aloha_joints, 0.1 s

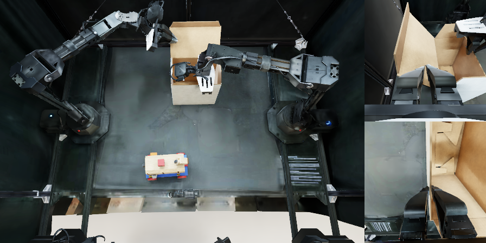R joints -15 12 -10 1 87 -15, 95 -61 195, 0 2 -100, 100 2 0, 3. L joints 49 -3 13 -60 48 78, 252 57 282, 0 -87 -48, -100 1 -2, 0. Camera -315 26 1022, 30 0 -95, 0 -100 0
[0.847, -0.050, 0.228, -1.051, 0.837, 1.359, 0.00, -0.256, 0.201, -0.182, 0.011, 1.519, -0.256, 0.04]

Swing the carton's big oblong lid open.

[0.908, 0.017, 0.210, -1.111, 0.845, 1.446, 0.00, -0.254, 0.210, -0.177, 0.013, 1.522, -0.265, 0.00]
